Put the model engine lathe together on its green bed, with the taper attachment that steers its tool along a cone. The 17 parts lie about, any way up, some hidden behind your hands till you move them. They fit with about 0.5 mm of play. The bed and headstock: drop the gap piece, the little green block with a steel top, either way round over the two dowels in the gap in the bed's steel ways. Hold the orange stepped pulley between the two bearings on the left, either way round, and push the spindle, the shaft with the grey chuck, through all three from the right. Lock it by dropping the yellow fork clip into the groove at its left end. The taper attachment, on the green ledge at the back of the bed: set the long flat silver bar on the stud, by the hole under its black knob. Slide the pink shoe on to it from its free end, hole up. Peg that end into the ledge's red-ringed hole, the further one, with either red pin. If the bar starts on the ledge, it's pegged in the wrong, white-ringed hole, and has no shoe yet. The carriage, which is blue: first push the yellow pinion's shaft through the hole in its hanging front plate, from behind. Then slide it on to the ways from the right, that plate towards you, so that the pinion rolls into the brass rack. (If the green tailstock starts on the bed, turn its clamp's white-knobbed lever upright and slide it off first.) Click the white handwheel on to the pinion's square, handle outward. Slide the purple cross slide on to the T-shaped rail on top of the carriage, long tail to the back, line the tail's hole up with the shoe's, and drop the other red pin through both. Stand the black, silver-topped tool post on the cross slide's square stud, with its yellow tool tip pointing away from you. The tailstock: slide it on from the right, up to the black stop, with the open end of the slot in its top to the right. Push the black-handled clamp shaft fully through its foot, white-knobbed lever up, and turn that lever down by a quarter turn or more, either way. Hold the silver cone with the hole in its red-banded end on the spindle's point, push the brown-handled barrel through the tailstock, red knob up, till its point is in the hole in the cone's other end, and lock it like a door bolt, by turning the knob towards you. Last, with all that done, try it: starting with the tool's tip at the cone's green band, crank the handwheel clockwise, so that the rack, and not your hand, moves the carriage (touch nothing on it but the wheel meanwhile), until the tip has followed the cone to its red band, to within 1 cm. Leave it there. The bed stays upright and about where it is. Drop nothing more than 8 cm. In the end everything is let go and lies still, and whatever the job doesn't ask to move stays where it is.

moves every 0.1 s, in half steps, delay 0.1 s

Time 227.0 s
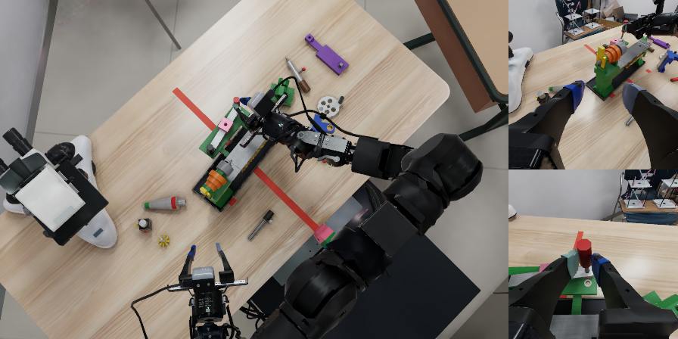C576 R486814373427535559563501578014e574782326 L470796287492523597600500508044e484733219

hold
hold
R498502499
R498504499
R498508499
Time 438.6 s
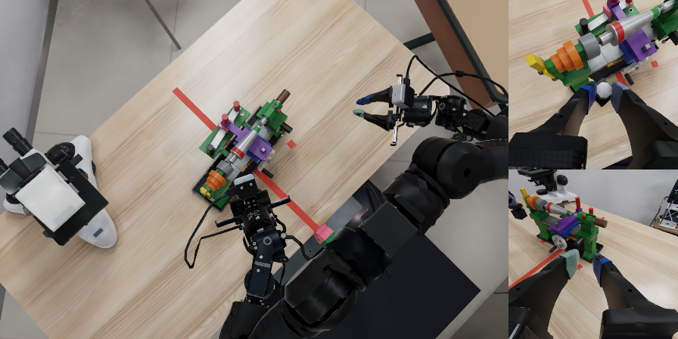C576 R553796363404524515515501599017e629748323 L492803322477566571595501530017e491766232

L529486544503510500490e521540538
L533494555500512500490e528548551
L535490564501512498490
L522496543498510499490
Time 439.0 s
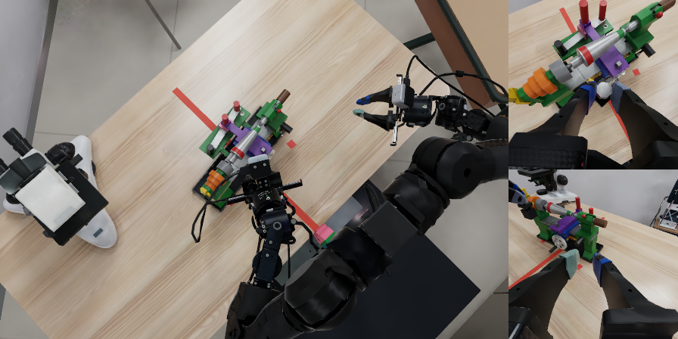C576 R553796363404524515515501599017e629748323 L498801332483566573598500522017e494773241

L514500537500508500490
L510508536500508500490e519520531
L511510534500508500490e520520529
L504508527
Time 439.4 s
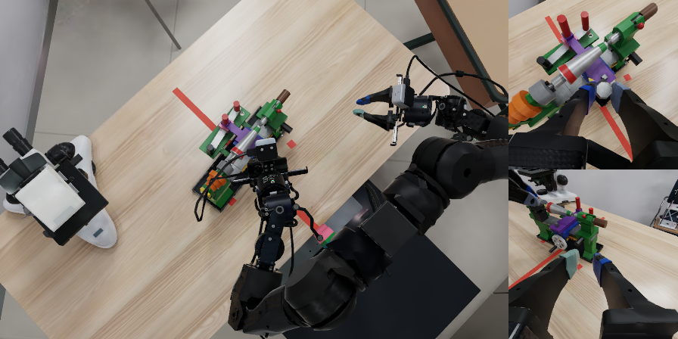C576 R553796363404524515515501599017e629748323 L501801340488565575599500515017e495777249

L505510519498504499490
L503504518
L503502515500504500490
L506502515
